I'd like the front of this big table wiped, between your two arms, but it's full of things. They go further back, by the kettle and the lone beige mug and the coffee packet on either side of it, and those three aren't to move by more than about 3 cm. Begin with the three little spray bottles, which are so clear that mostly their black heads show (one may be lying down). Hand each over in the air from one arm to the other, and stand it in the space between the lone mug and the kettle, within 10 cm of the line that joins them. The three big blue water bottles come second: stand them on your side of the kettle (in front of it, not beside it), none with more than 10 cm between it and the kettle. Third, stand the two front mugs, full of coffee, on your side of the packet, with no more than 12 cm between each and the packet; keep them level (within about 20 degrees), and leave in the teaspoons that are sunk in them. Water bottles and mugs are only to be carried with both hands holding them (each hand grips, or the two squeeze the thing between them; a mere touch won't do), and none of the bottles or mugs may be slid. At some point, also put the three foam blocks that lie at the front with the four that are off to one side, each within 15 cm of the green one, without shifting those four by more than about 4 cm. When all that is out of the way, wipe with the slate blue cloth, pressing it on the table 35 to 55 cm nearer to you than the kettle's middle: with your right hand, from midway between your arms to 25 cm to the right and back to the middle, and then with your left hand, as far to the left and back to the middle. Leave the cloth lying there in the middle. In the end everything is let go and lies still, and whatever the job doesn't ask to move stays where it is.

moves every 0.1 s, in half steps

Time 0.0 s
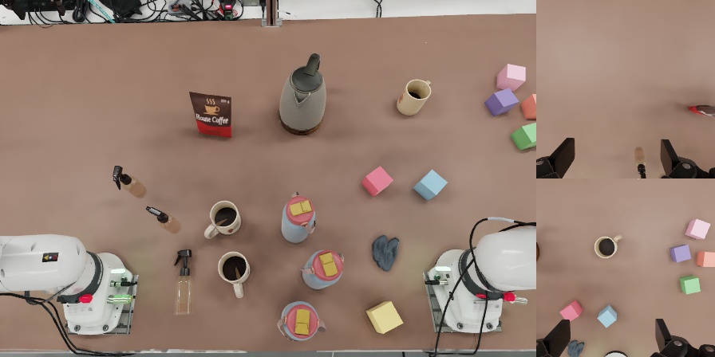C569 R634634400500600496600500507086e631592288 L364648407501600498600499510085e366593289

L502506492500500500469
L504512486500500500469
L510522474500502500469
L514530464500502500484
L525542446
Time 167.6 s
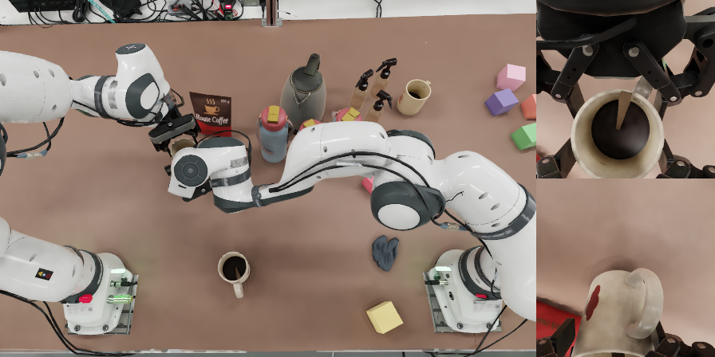C569 R429741360474584548412500453078e560654308 L426740365513595473412498452079e379598301

R482512516 L496506494
R482514516 L496506494
R482514514 L496508494
R482514514 L498508492
R482516514 L498508492
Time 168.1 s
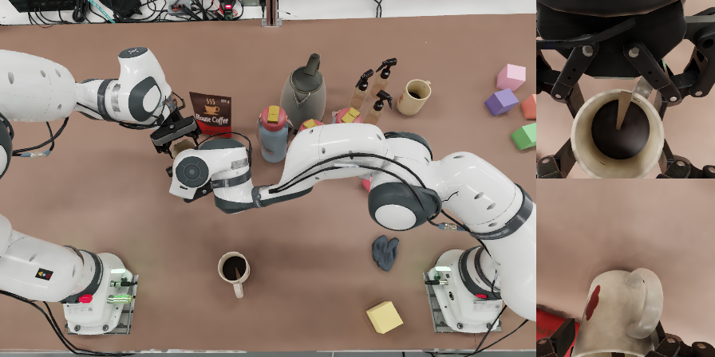C569 R429744360474584547412500452078e559656308 L426743365513595473413498451079e380599303

R482512514 L498506492
R484512514 L498504492
R484512514 L498504492
R484512514 L498504492
R484512514 L498504492
R484512514 L498504492
R484512514 L498504492
R484512514 L498504492
R484512514 L498504492
R484512514 L498504492
R492506506502500500490 L502500494500500498490
R500502500500500500490 L504496498500500500490
L504496498
L504496498
R500502500500500500514 L504496498500500500514
R500502500500500500508 L504496498500500500506
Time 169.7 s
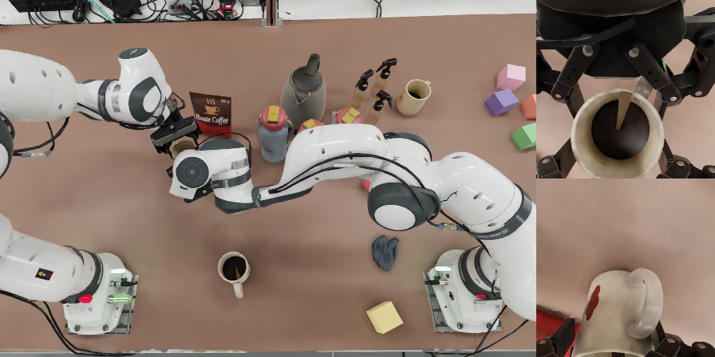C569 R429745360474584547412500452080e559656308 L426744365513595473413498451080e380599303

R500502500500500500508 L504496498500500500506
R500502500500500500505 L504496498500500500505
L494500498
L488502498
L488502500
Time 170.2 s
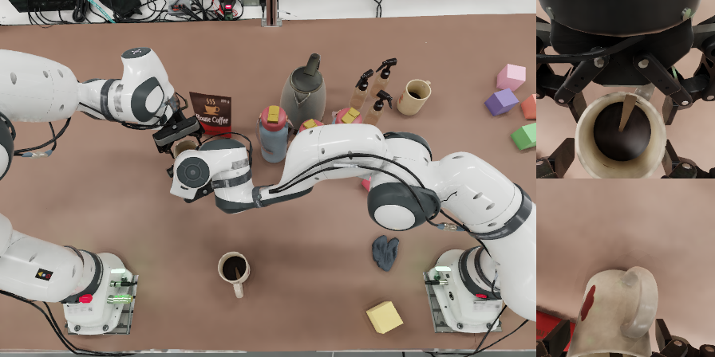C569 R429745360474584547412500452086e559656308 L428743365513596473413498452085e380599303

L488502500
L488502500
L488502500
L488502498
L490502498
L494502496
R502492494 L492496500
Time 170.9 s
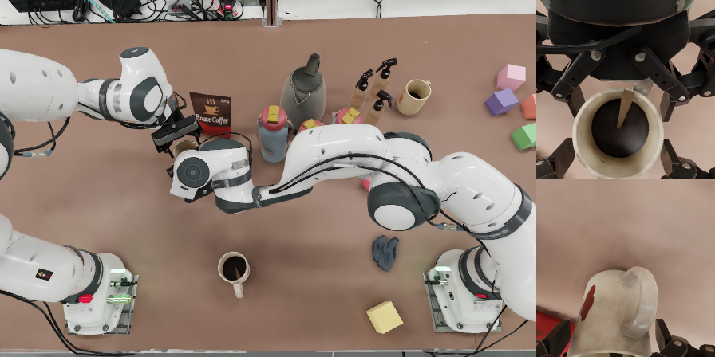C569 R429745360474584547412500452086e559656308 L426743365513596473413498451085e380599303

R504488490 L492492504
R510474480 L488480516
R516458470 L484466526
R526434458 L484440532
R535412450 L484416534
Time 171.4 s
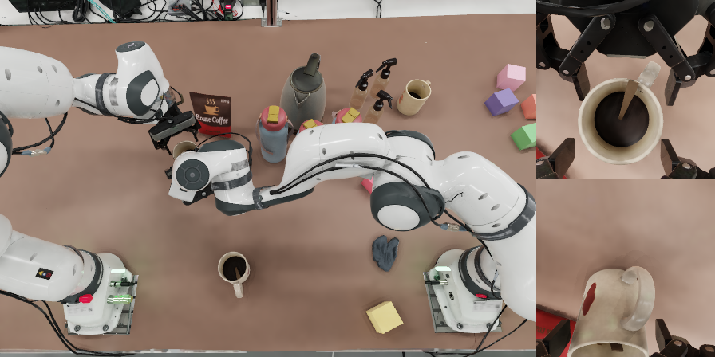C569 R429741357473584547412499452086e560652307 L425740368514595472414498449085e379599303

R547398433 L502404522502506500500
R559394419498502494500 L520400506502508500500
R569410409496504492500 L544424482502508502500
R575428409494504490500 L562450463502508502500
R573446419494504490500 L570474455502506502500
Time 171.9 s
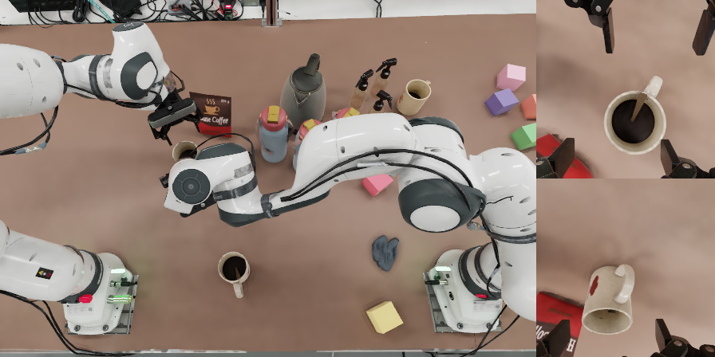C569 R433724343473584547412498453086e565635303 L431728368514595471412498452085e378597298

R571456421494504490500 L577486445
R571460419494504492500 L577488439500502500500
R565462423496504492500 L571488441
R567462419496504492500 L569490435500502498500
R567462415496506492500 L567490431
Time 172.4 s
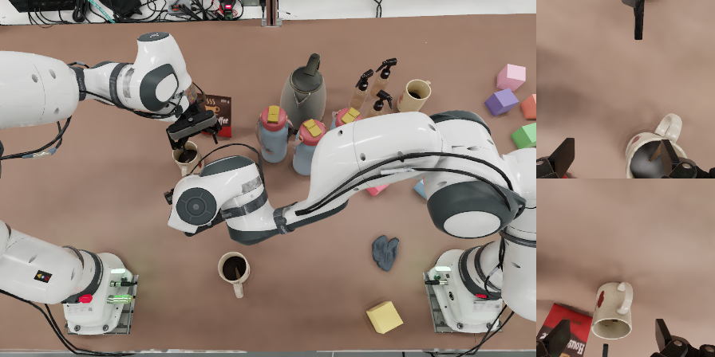C569 R440718329475586545411498454086e571624299 L444728358513594468411497455085e381597296

R565464419496504492500 L561488433
R565468415496504492500 L559488429504500498500
R567472413496504492500 L555486423504500496500
R565476417498504494500 L549484425504500496500
R565480415498504494500 L543484418504500498500
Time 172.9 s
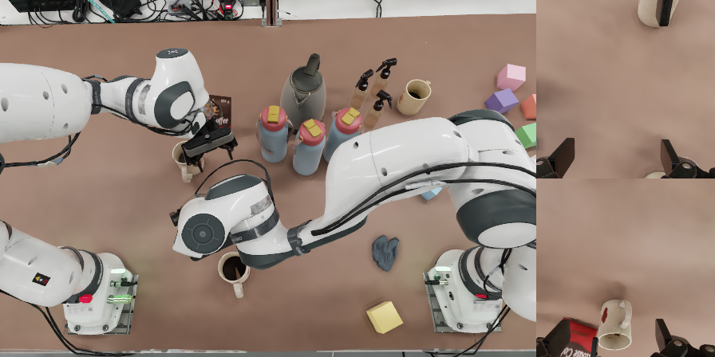C569 R447715314477587543410498456086e575617294 L455728345513593466410497457085e383596293

R565482413498506494500 L541484414504500498500
R563484417498506492500 L537486416504500498500
R563488415498504492500 L531486412504500498500
R563492415498504494500 L527486408504500498500
R561494419498504494500 L521486414504500498500
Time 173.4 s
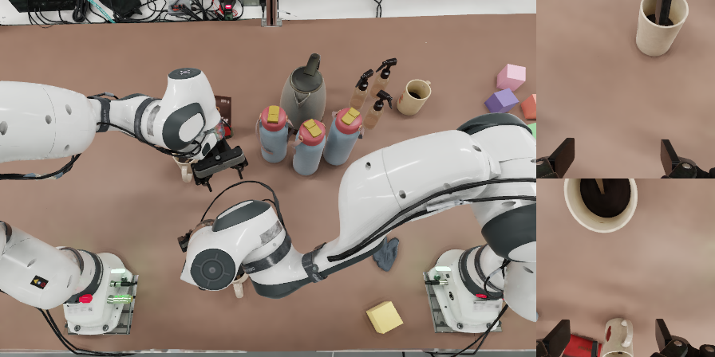C569 R454715298479589541409498458086e578612289 L463727329513592463409497459085e384595287

R561498419498504494500 L517486410506500498500
R561500417498504494500 L511486408506500496500
R559500423498504494500 L507486412506500496500
R559506421498504494500 L501486408506500498500
R559508421500504494500 L497486406506500498500
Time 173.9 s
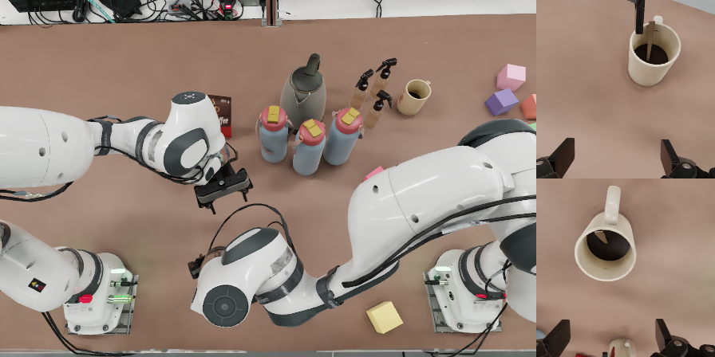C569 R462719283482590539408498461086e580610285 L466727312514591461408497461085e382593280

R557508425 L495486412506500498500
R555510429500502496500 L491486416506500498500
R551508435500502496500 L489486426508500498500
R545506446 L489488436508498498500
R536500460500502496500 L489488452508498498500
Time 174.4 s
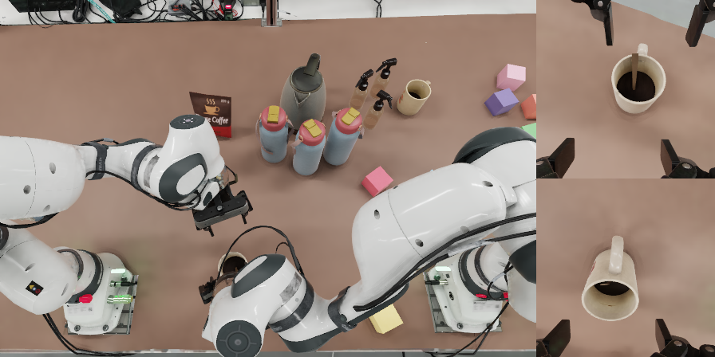C569 R468724270483591538408499462086e580609282 L466727297513590459407497463085e380592272

R532498466 L488488460508498496500
R528496472 L490488466508498496500
R528494472 L492490470508498496500
R526494474 L492490474508498498500
R522492480 L494490482508498498500
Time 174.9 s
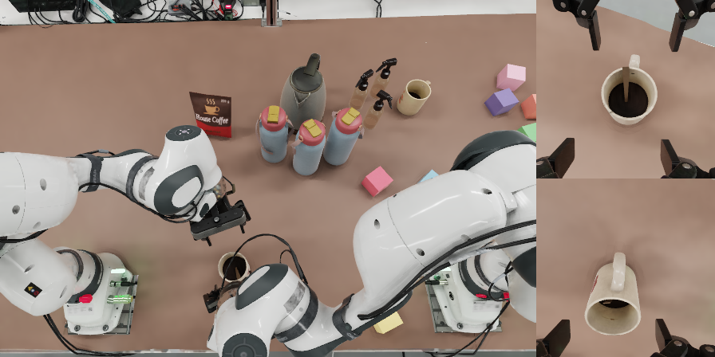C569 R470726266484591538407499463086e580609280 L465726292513590459407497464085e377592268

R520490484500502498500 L494490484508498498500
R520492484 L494490482508498496500
R520492482 L494490478506498496500
R520494478 L494490478508498496500
R518492480 L494488484508498498500
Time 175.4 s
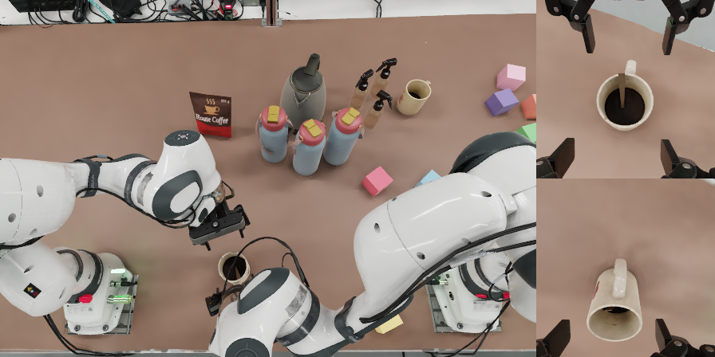C569 R472727264484591537407499464086e580609280 L464727289513590459407497464085e377592267

R516490484 L494488490508498498500
R514488490 L496488494508498498500
R514488492 L496490496508498498500
R514488494 L496490496508498498500
R512488498 L496490496508498498500
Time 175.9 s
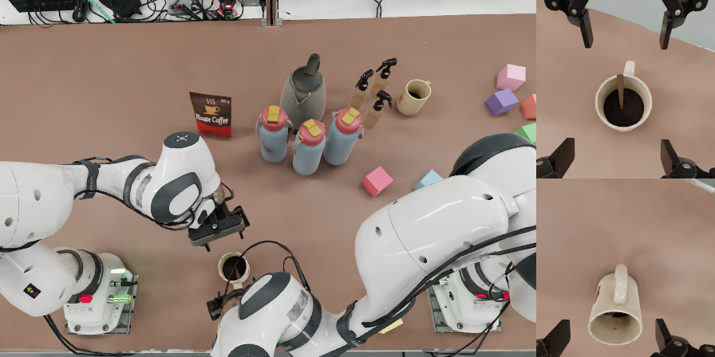C569 R473727262485592537407500464086e580609279 L464726288513591460407498464085e376592265

R508490502 L496490496506498498500
R506494504 L496492498
R502498504 L498496500
hold
hold
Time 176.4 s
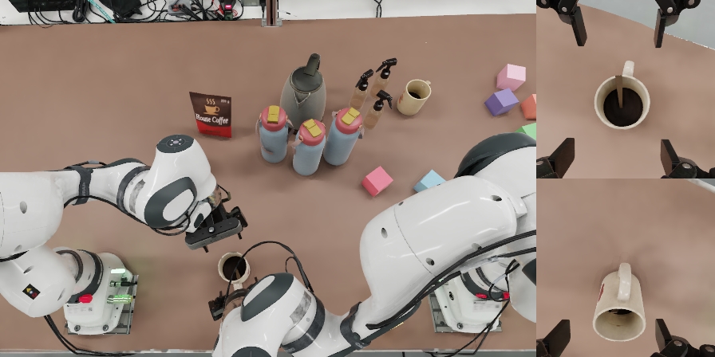C569 R474726262485591538407500464086e581608279 L463725288514592463407500463085e373592262

L504502500
L504502500
L504502500
L504502500
L504502500
L504502500
L504502500
L504502500
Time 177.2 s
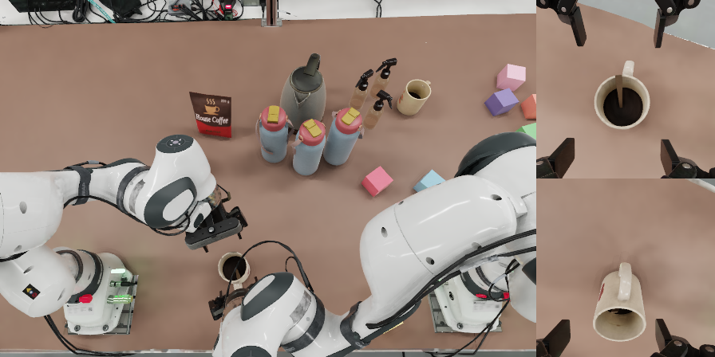C569 R474726262485591538407500463086e581608279 L463725288514592463407500463085e373592262

L504502500
L504502500
L504502500
L504502500
L504502500
L504500500
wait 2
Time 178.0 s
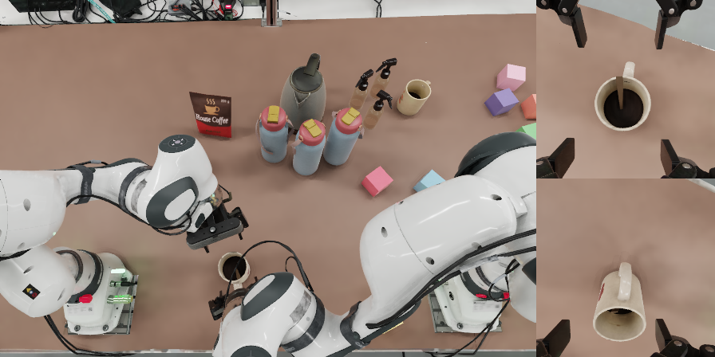C569 R474726262485591538407500463086e581608279 L464725288514591462407499463085e374592263

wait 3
R496508502 L498506500
R496514504500498498500 L500512496500498500500
R492530512500496500500 L502528488500496500500
R488544518 L504544482502494500500
R486554526500494500500 L502558474
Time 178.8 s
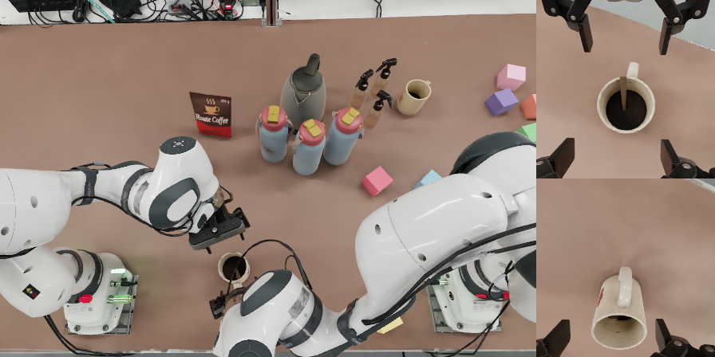C569 R474730263486592536407501463086e579609280 L465728287516591462408499461085e376592265

R484560532504494502500 L500566468
R482556532506494502500 L500562468
R480550528506496504500 L500556472
R478540524506496504500 L500550476
R476532522506498506500 L500542480
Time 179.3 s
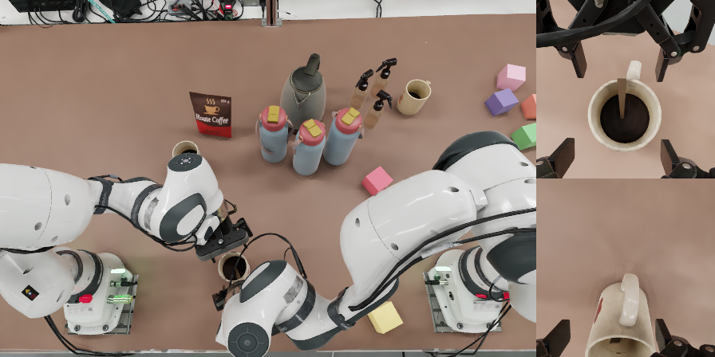C569 R474740267487593534408502461086e575613283 L466737283515591462409498459085e382593271

R476522520506498506500 L500534482
R476518520508498508500 L500526482
R476514522508500508500 L502520482502504496500
R476512522508500508500 L502518482502504496500
R478510520508500506500 L502514484504504496500
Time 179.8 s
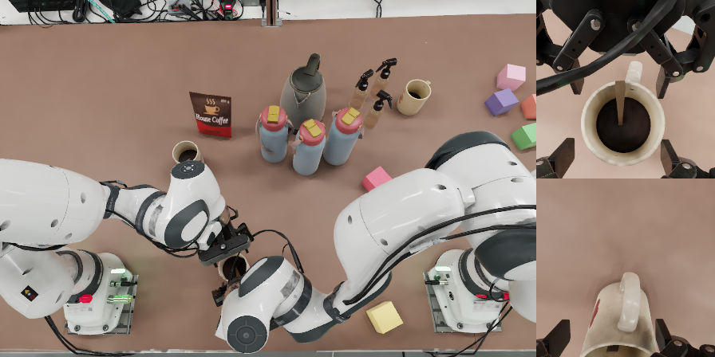C569 R472743269487593535408502461086e573615284 L467741280516591462409498458085e385593274

R478510520506500506500 L502514484504506496500
R478510520506500506500 L502516482504506498500
R478508518506498506500 L500512484504506498500
R480506514508498506500 L500510488502506498500
R482502512508498506500 L500506492
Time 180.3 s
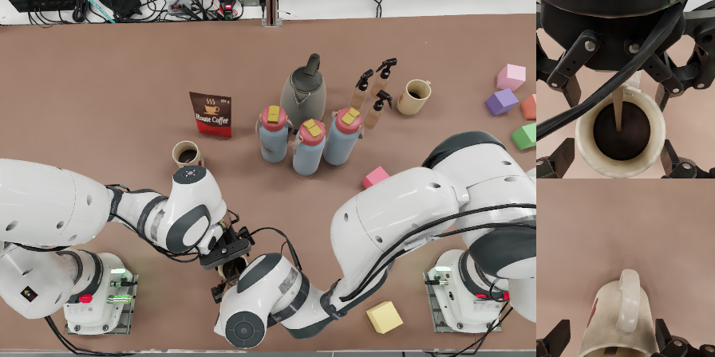C569 R472745271487593534408502461086e573616284 L467743279515591462409498459085e387594275

R482500510508498506500 L500504494
R482500510508498506500 L502504496504504496500
R482500510508498506500 L502504496504504496500
R486500508506500506500 L500504494
R492502504504500504460 L496504496502502498460
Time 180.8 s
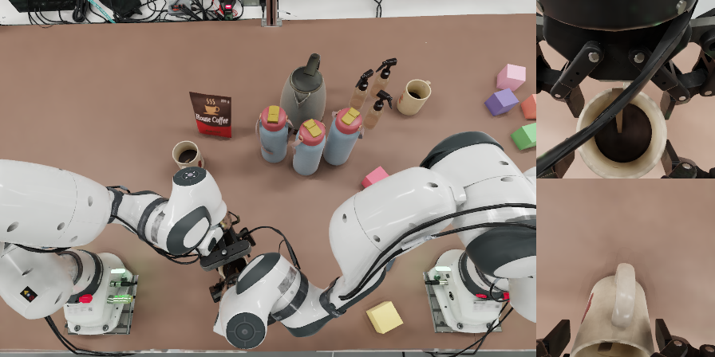C569 R470745272485592536408501460086e572617285 L468743278516591462408500460085e387594275

R496500500502500502460 L496502498502502500460
R498500498502500502460 L494502500502500500460
R494498496500500502460 L498500504502500500460
R494498496500500502460 L498500504502500500460
R494498496500500502460 L498500504502500500460
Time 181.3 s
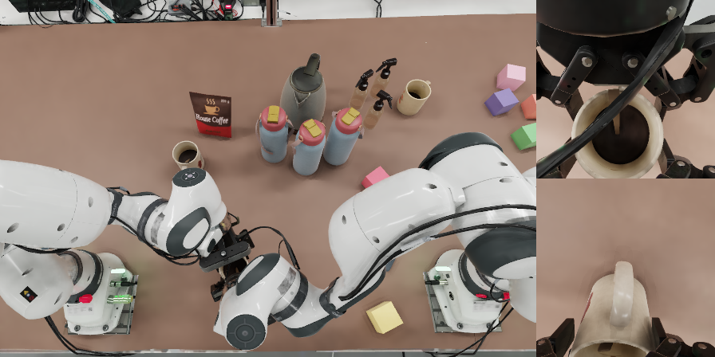C569 R470745272485591538408501461079e572617284 L468743277516591462408499460079e387594275

R494498496
R494498496
R494498496
R494498496
R494498496
R494498496
R494498496
R494498496
R494498496
R494498496
R494498496
R494498496
R494494498 L500496502
R494488500502500502490 L500490500500500498490
R492474502 L500476498498500498490
R492460504504500504490 L502462496
R492438506506500504490 L502440494496500498490
R490416510506500506490 L504418494494500496490
R488400528508498504490 L502402512
R487392548506498502490 L500392532
R483406576 L495408560
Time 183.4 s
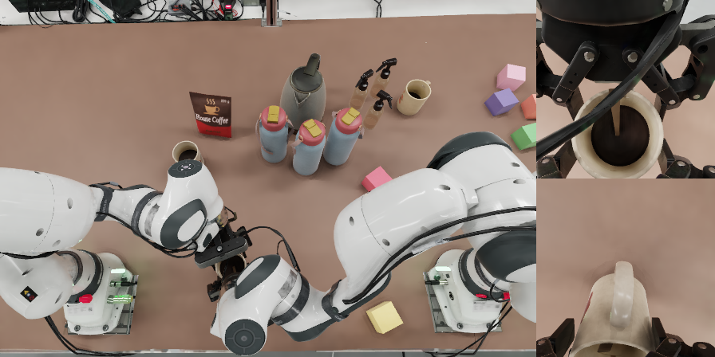C569 R469738274484590540408500462079e574615284 L466736279516590459408499461080e382593271

R479426598 L491428582
R481446586 L493448572
R479458590 L493460576
R479466592 L491468578
R481468580 L493470566
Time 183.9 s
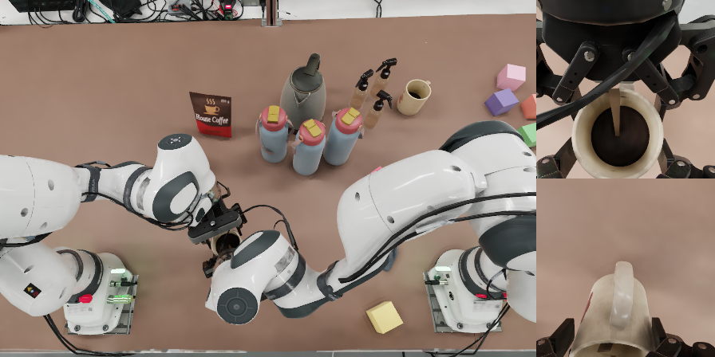C569 R466733288484589542408502460079e576613287 L463732293518590461409501459079e378592270

R479472586 L493474572
R479476592 L493478578
R481478580496504504490 L495480566
R479482588494504504490 L493484574494504502490
R479484594494504504490 L491486580494504502490
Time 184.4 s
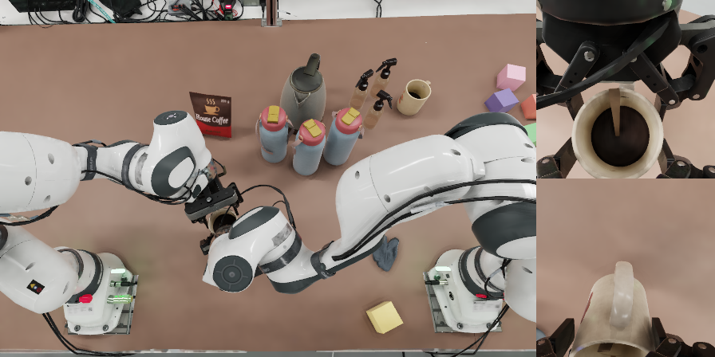C569 R463732302484589542409503459079e577614291 L461730307518591462409501459079e379592274

R479484582494504504490 L493486570494504502490
R479484590494504504490 L493486576494504502490
R479486594494504504490 L493486580494504502490
R481484582494502504490 L495486568494504502490
R481484590494502504490 L495486576494504502490
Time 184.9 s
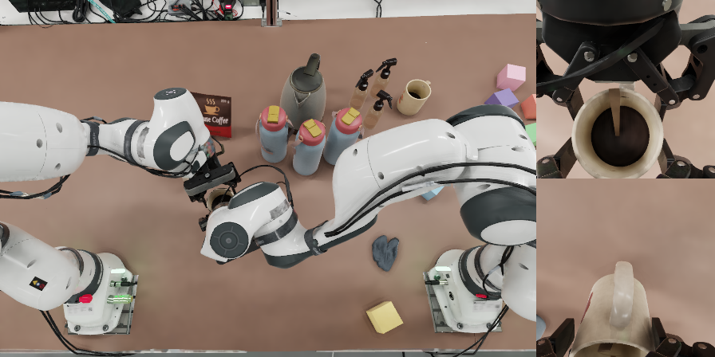C569 R461732317484589542409503460079e577616296 L459731321518591462409501459079e381593282

R483484594494502504490 L495486580494504502490
R483484582494502504490 L497484568494504502490
R485484590494502504490 L497484574494504502490
R485484594494502504490 L499484580494504502490
R487484582494502504490 L499484568494504502490
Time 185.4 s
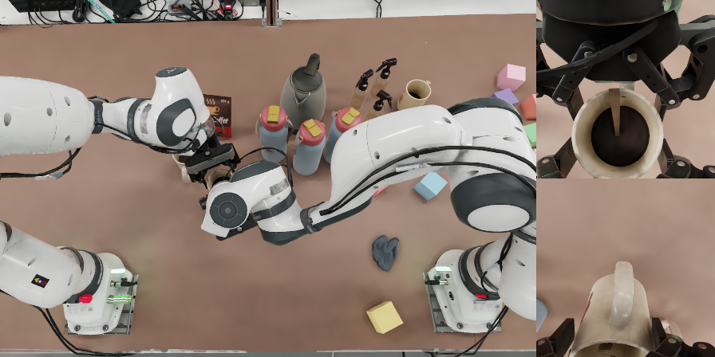C569 R461732331484589543409503460079e577618300 L458731336519591462409502459079e383596291

R489486588494502504490 L503484574494504502490
R493486594494502504490 L507486578494504502490
R493486582492502504490 L507486568494502502490
R501486586492502504490 L513486572494502502490
R505486590492502504490 L519486576492502502490
